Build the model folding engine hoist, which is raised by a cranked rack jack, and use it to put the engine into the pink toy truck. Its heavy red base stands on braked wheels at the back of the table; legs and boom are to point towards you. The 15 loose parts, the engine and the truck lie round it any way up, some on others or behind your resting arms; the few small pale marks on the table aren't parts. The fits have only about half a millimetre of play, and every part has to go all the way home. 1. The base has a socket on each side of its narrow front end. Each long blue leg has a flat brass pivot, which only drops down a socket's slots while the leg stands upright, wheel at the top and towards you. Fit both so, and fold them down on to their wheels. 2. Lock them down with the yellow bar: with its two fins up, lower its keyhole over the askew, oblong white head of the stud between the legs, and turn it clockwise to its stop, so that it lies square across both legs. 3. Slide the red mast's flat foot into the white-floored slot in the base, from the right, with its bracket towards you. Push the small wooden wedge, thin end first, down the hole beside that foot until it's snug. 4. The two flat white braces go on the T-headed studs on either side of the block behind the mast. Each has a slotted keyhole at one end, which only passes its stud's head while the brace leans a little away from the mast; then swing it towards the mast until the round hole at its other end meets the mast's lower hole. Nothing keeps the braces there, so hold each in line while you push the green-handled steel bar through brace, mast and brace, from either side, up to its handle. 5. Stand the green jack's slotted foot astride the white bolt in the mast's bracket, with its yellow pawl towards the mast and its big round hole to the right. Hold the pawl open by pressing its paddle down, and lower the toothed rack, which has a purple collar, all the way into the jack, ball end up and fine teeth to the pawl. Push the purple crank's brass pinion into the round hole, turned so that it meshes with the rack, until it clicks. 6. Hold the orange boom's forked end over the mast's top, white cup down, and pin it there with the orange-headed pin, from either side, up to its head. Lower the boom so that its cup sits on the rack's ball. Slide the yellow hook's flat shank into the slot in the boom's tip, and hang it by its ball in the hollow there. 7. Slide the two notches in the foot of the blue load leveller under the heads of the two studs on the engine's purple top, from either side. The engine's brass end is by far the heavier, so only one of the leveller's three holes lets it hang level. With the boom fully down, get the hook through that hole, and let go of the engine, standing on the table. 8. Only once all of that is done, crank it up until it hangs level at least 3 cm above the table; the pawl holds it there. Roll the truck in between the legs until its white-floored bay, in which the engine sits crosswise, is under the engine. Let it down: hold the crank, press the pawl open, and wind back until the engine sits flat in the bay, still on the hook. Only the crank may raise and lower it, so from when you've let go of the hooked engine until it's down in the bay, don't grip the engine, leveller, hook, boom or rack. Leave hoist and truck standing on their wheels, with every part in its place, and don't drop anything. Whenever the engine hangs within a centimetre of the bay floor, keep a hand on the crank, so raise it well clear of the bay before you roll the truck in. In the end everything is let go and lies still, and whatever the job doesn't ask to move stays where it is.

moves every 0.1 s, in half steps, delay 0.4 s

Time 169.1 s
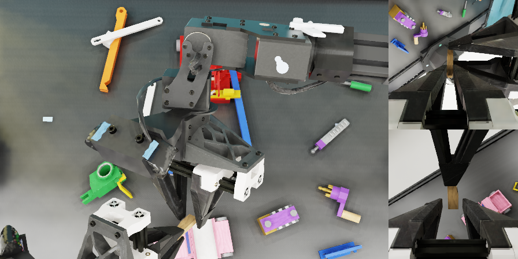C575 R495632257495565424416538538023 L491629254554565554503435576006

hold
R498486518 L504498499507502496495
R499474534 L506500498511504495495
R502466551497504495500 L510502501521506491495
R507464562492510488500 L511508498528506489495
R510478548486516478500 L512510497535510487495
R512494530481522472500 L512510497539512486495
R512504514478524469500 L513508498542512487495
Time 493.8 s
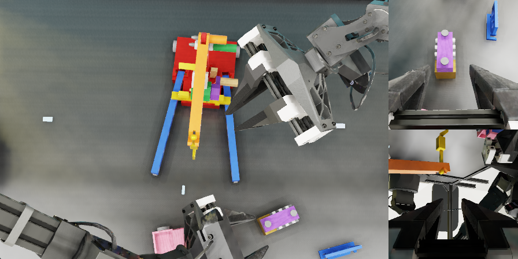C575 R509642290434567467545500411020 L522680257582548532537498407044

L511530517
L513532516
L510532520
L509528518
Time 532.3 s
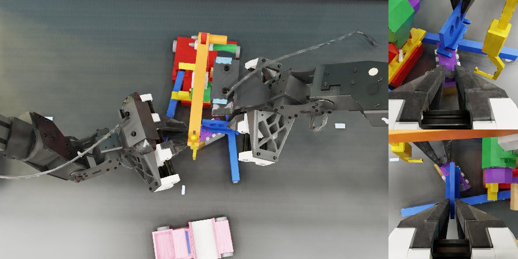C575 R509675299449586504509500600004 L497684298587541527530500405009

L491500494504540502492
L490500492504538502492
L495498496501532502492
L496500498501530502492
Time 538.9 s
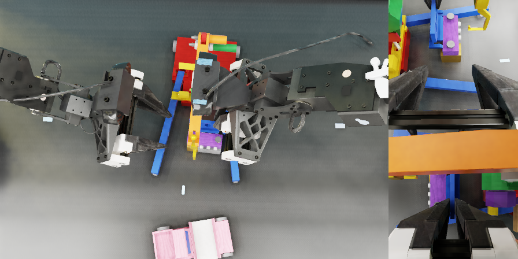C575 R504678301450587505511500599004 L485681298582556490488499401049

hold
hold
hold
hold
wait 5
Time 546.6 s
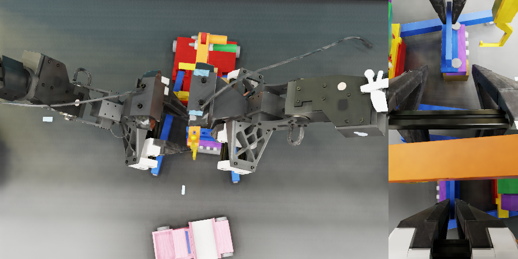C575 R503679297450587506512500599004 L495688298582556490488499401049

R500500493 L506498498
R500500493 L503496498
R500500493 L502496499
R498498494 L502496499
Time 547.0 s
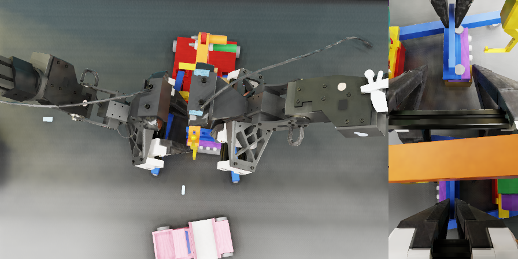C575 R502679297450586506512500599004 L497690298582556490488499401049

R500500493
R498500494 L503494501
R500500493 L502496499
R498498494
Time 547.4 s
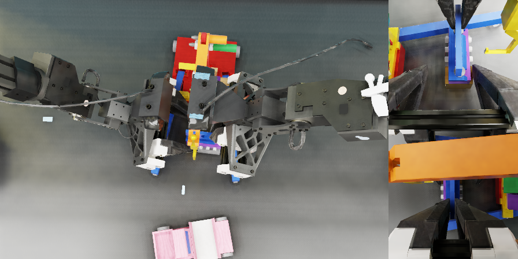C575 R502679296450586506513500599004 L498690298582556489488500401049

R499500496 L502496499
R501500494
R499500496
R501500494
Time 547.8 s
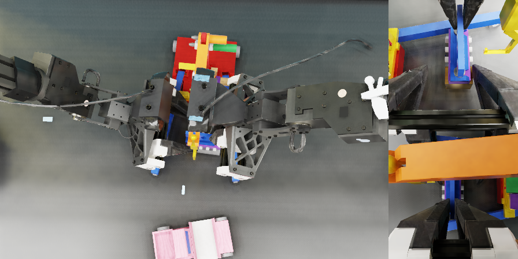C575 R502679295450586507513500599004 L498690298582556489487500401049

hold
hold
hold
hold
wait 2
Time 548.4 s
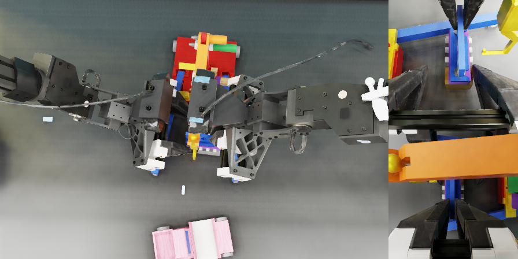C575 R502679295450586506513500599004 L498690298582556489487500401050

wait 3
L498498497
L496496493
L486492490
L477486491
L465482494
L455480496
R501498504 L450480500
R499498503 L452484503
L462492504
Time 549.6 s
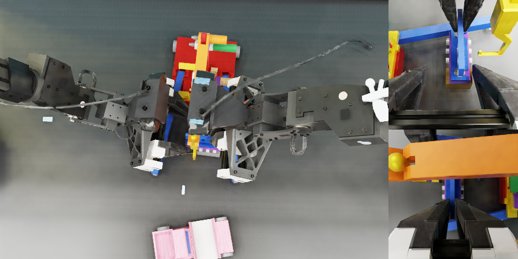C575 R502679294450586506512500599004 L496687297583555490488500401050

R500498500 L465496501
R499496498 L468498499
R499496498 L471500502
R498494497 L472502501
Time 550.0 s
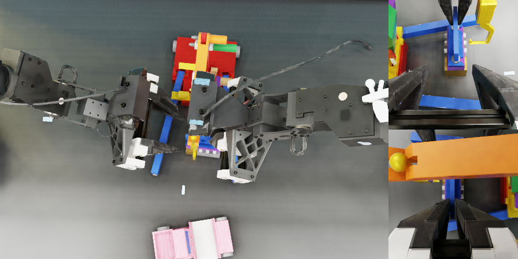C575 R502679294450586506512500599004 L490682297584554489487501401050

R497492495501496502497 L475500502
R498492489 L475502502
R497494492 L481504500
R499494491 L486510500
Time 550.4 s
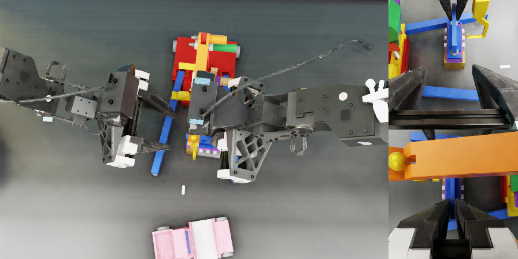C575 R503679294450586506513500599004 L487680297584554489487501401050

R500496493 L487512499
R498496494498498501497 L486514497496498505500
R499498496 L487512499
R498498497 L490512499
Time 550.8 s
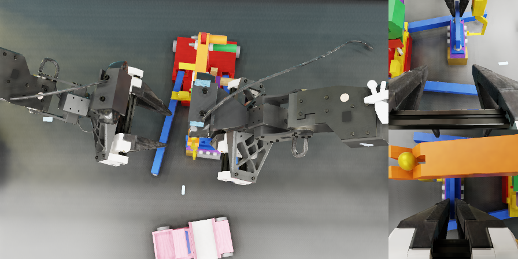C575 R502678293450586506512500599004 L485678298584554489487501401050

L493510500
L494508499
L496506501
L497504499
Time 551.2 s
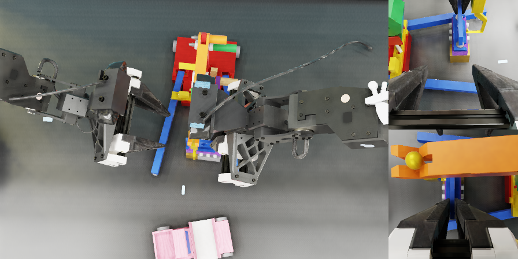C575 R502678292449586505512501599004 L484679297583554489487500401050

hold
hold
hold
hold
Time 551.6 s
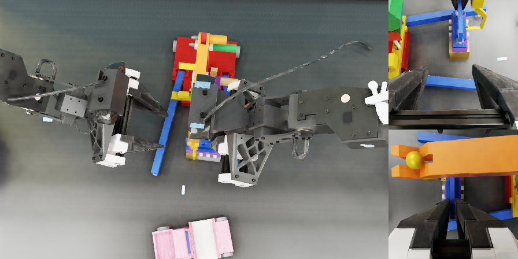C575 R502678292449586505511501599004 L484679297583555489487500401050

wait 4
R498498501501498502497
R499498498
R498500494
R499500491
R500500493
R501502494
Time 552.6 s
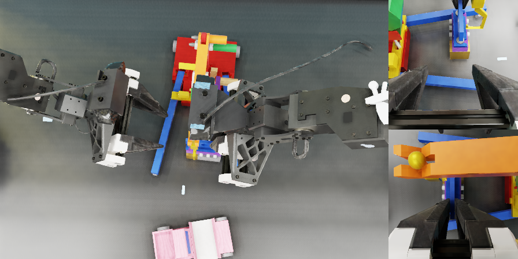C575 R502678292449586505510501599004 L484679297583555489488499401050

R499500496
R500502493
R500502493
R500500493
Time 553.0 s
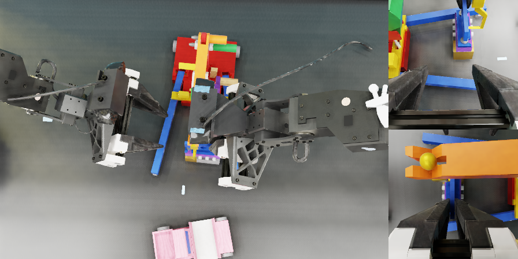C575 R502677291449586504510501600004 L484680297583555489488499401050

R499502496
R501504497
hold
hold
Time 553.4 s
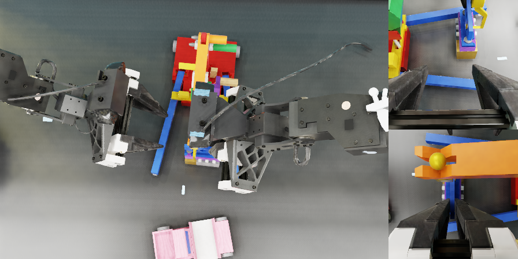C575 R502677289449586504510501600004 L484680297583555489488499401050

hold
hold
hold
hold
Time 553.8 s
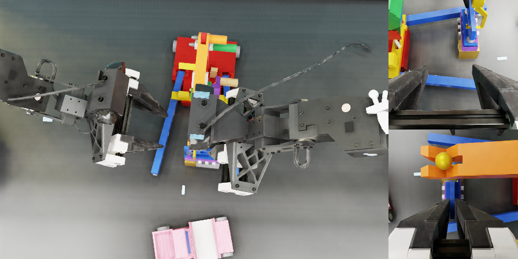C575 R502677289449586504510501600004 L484680297583555489488499401050

R502504499
R500506500
R502506499
R502510499
R503512501
R504514499
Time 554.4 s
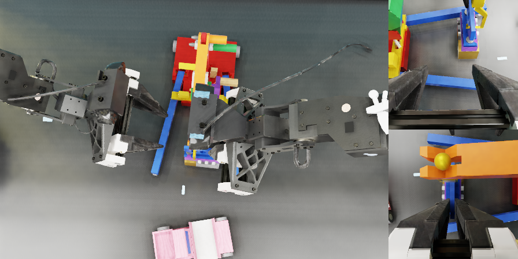C575 R502677289448586505510501599004 L484680297583555489488499401050

R504514499
R506514498
R508516497
R508514497
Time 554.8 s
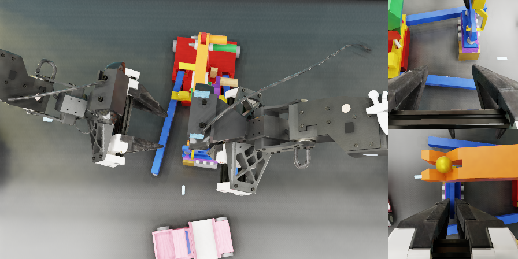C575 R501677289447585505510501599004 L484680297583555489488499401050

R506510501
R503506501
hold
hold
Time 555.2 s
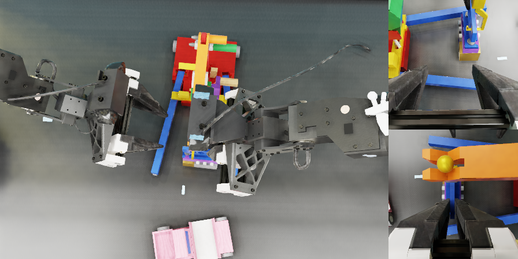C575 R501678289448585505510501599004 L484680297583555489488499401050

hold
hold
hold
R500502500500500500514
